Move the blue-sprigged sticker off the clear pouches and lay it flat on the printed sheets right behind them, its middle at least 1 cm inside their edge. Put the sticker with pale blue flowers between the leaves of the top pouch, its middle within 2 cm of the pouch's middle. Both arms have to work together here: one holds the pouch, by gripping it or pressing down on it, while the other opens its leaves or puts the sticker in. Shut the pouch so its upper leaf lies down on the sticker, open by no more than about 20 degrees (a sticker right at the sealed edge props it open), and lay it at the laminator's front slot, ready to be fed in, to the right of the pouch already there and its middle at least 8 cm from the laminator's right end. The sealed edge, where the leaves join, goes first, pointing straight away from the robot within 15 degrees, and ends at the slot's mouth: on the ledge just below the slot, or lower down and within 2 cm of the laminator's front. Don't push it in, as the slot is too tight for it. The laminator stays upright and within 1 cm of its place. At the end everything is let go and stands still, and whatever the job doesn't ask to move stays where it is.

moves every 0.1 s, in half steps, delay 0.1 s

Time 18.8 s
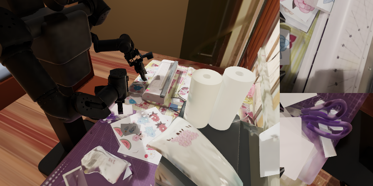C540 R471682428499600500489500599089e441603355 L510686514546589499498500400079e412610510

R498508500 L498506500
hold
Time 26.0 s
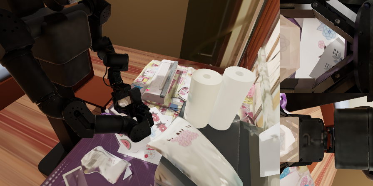C540 R478664425446536577582500557076e438607359 L478680425527589463418500442082e433616513

hold
hold
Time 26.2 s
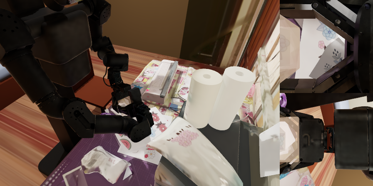C540 R478664425446536577582500557076e438607359 L478680425526589463418500443086e433616513

hold
hold
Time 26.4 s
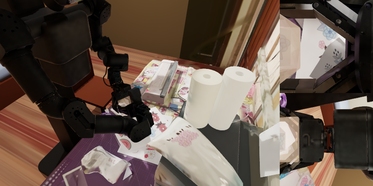C540 R478664425446536577582500557076e438607359 L478680425526589463418500443086e432616513

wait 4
L492478516
L485456532
L500448574
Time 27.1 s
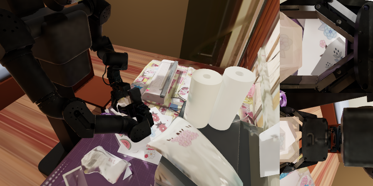C540 R478664425446536577582500557076e438607359 L476674429526589462418500443086e430613517

L516450610
R498504504494500494500e503488474 L533460631
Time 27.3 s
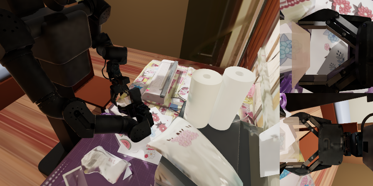C540 R478664426447536577583500556076e438606358 L478669440526589462418499443086e429607526

R496506508488500490500e501484458 L535468633
R488508506476496484500 L530478609
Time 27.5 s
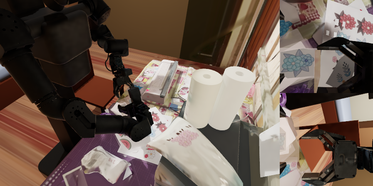C540 R478665426449540576583500556075e438605355 L481667449526589461418499443086e429600533

R486510512472498481500 L522486584
R484510514470496477500 L509492542
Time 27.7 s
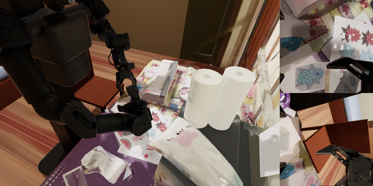C540 R477666427452551571583500556075e437604350 L483665457526589462418500443086e428593539

R484514514465496475500 L502498518
R484514516465498475500 Le510492508
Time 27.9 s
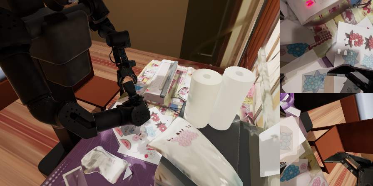C540 R476669429457564563583501556075e437602346 L483665459526589463418500442086e428591541

R484512516467498475500 Le514494508
R486516514466496477500 L504502504
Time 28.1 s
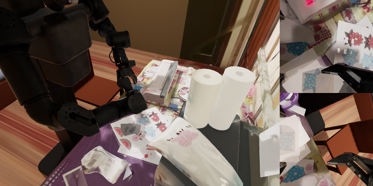C540 R475671430465578552583501556075e437600343 L483665459526589463418500443086e429590541

R486518516466496477500
R488518518467496475500e506506520
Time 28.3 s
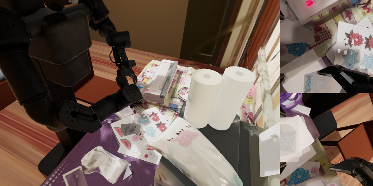C540 R474673430470585543583501556075e438600344 L483665459526589463418500443086e429590541

R488518520467496475500e509512528
R484520518470498481500
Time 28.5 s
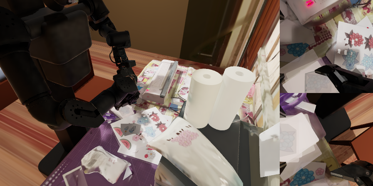C540 R475676430479592532583500556071e439601346 L483665459526589463418500443086e429590542

R484518518472496483500
R488514514480496484500
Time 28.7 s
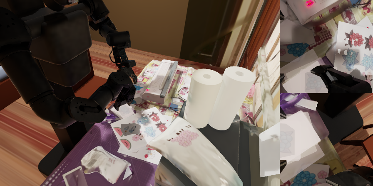C540 R473678431484596522583501556070e440601349 L483665459526589463418500443086e429590542

R500500500500500500500
R500500500500500500500
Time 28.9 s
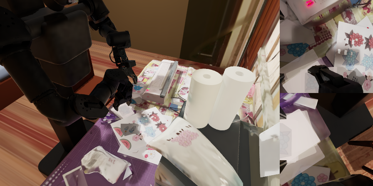C540 R472678433485597521582501557070e441602350 L483665459526589463418500443086e429590542

R510502494496502496500
R494500508
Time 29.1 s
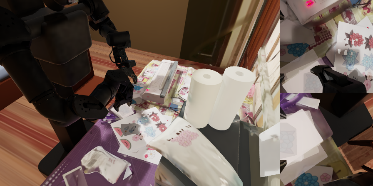C540 R474679431487597519583500556070e441601350 L483665459526589463418500443086e429590542

R496498506
R498498504
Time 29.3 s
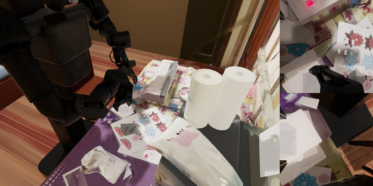C540 R473679432487597519583500556070e441602351 L483665459526589463418500443086e429590542

R498498504
R498498504
R498498504
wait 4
R504476492500500500520
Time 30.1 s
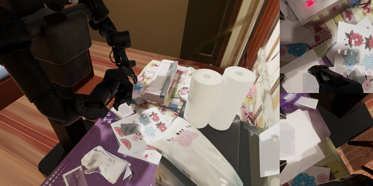C540 R473679432487597519583500556070e441601351 L483665459526589463418500443086e429590542

R508452484500502500520
R509430448510506504515
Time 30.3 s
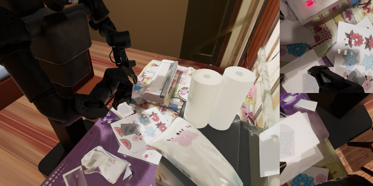C540 R473674431486597519583501556085e441600348 L483665459526589463418500443086e429590542

R502420418518510508500
R500430384522516512500 L494504478
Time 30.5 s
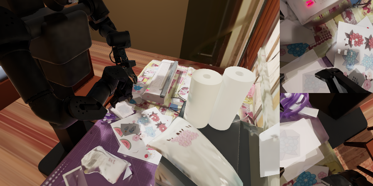C540 R472667424483595526584500555089e437597340 L483665459526589463418500443086e430591541

R494438378526516513500 L489508458
R493446374526518513500 L478512420
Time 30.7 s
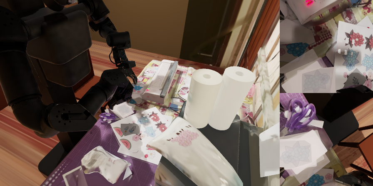C540 R471660413479591536586500551089e429594329 L482666456527589464418501442086e430594539

R490448378526518513500e396468420 L474516399
R494462404520516510500e419476448 L472514383
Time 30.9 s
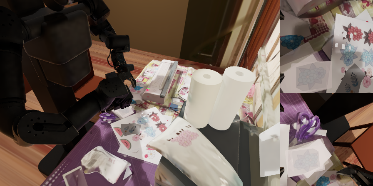C540 R469654402476586546588499547089e420590321 L480668448527590465419501442086e430602532

R494476426514512508500 L472514385e514574412
R497490462506506504500 L478510406e515552432
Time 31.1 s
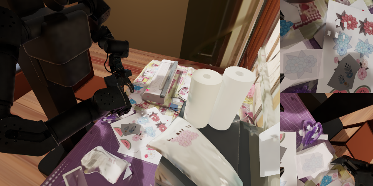C540 R468651396475582552590499544089e415588317 L477670437527589464419501442086e431609524

R502500480 L485508432498504500500
R500502496 L491502464
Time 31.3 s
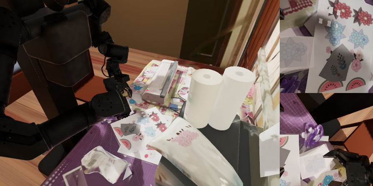C540 R468651394476582552590500543089e413587316 L475671430526589463418501443086e432613518

L496498486
hold
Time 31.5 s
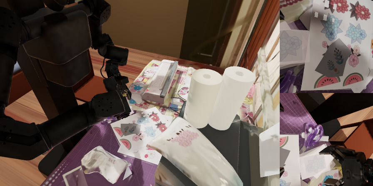C540 R468651394476582552590500543089e413587316 L475671429526589463418500443086e432614517

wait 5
L506512490
L512526484498498500500
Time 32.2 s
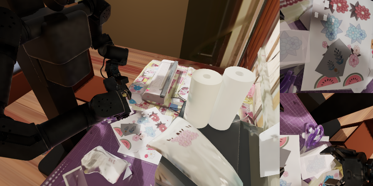C540 R468651393476582552591500542089e413587316 L475671428526589463418501443086e433614517

L514542478
L514550478500496502500
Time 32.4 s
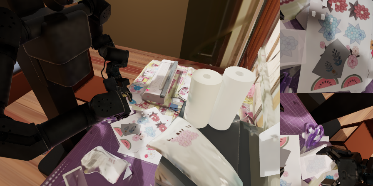C540 R468651393476582552591500542089e413587316 L477676426527589463419500442086e435615515

L510544486
L504534494
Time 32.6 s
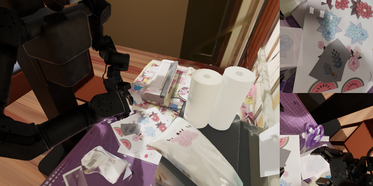C540 R468651393476582552591500542089e413587316 L478680424527589463419500441086e435616514

L500518500
L498508502
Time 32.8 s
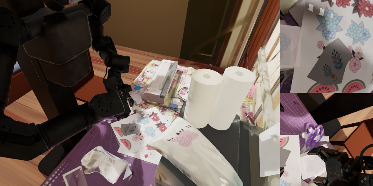C540 R468651393476582552591500542089e413587316 L478681424527589463419500441086e436616514

hold
Le510500504
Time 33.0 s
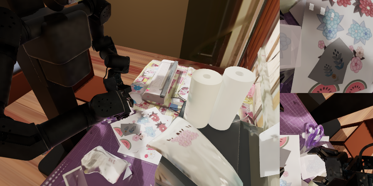C540 R468651393476582552591500542089e413587316 L478681424527589463419500441086e436616514

Le510500504
L502502504
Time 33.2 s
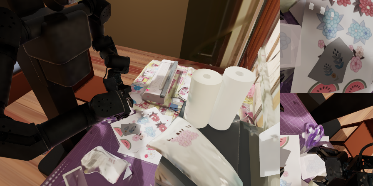C540 R468651393476582552591500542089e413587316 L478681424527589463419500441086e437616514

hold
hold
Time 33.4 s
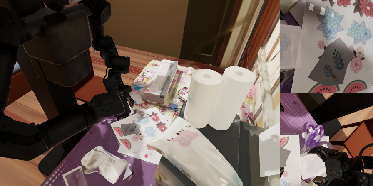C540 R468651393476582552591500542089e413587316 L478681424527589463419500441086e437616514

hold
hold
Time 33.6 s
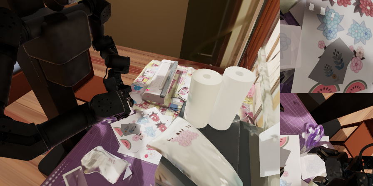C540 R468651393476582552591500542089e413587316 L478682424526589463419500441086e437616514

hold
L502502500
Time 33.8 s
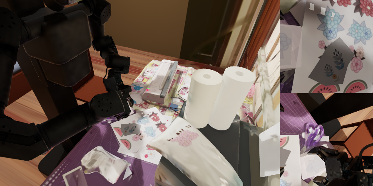C540 R468651393476582552591500542089e413587316 L478682424527589463419500441086e437616514

L502502502
L500502502
hold
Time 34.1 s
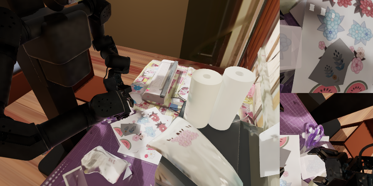C540 R468651393476582552591500542089e413587316 L478682425527589463419500441086e437616515

hold
hold
L498502500500500500482
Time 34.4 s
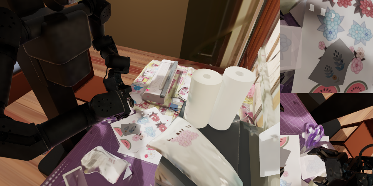C540 R468651393476582552591500542089e413587316 L478682425527589463419500441086e437615515

L498500500500500500481
L500500500502500500486
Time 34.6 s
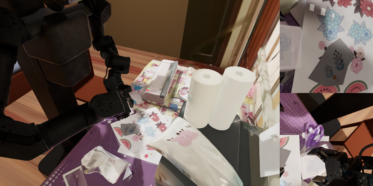C540 R468651393476582552591500542089e413587316 L478682424527589463419500441076e437615515

L500500500502500500493
L500500500500500500493
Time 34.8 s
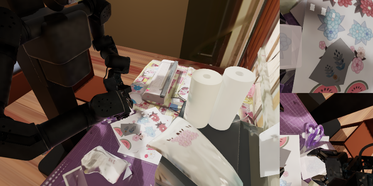C540 R468651393476582552591500542089e413587316 L478682425527589464419500441076e437616514

L500500500500500500493
hold
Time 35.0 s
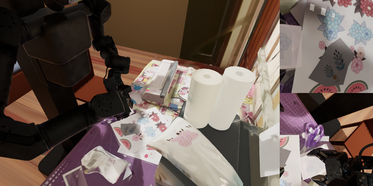C540 R468651393476582552591500542089e413587316 L478682424527589463419500441076e437616514

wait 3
L502484500
L502468500
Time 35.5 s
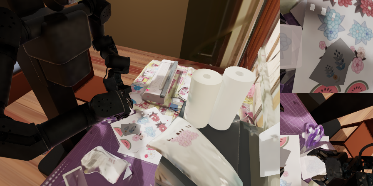C540 R468651393476582552591500542089e413587316 L478680425526590464419500442076e437616514

L508452524498494498490
L511448552498488498490
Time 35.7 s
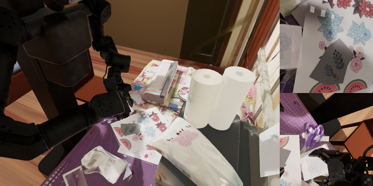C540 R468651393476582552591500542089e413587316 L478677426527589464420500440076e435615515

L518468592500482500490
L520488614500480500490
